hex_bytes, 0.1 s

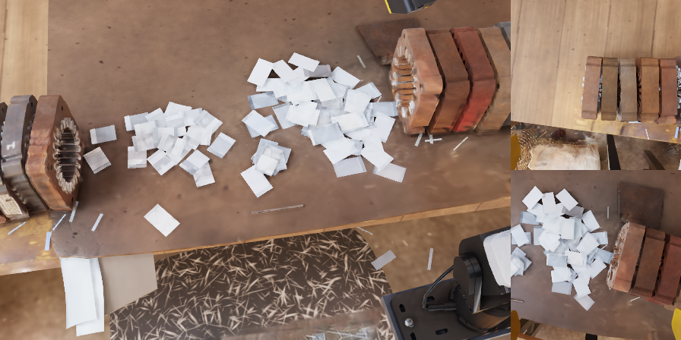R 188 419 453, -16 90 40, 93 -1 38, 84. L -449 393 297, -15 87 46, 96 2 27, 94. Camera 703, 0 87 49, 100 0 0

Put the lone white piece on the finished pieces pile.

7C76B087B8307DA784367800800800800800800000
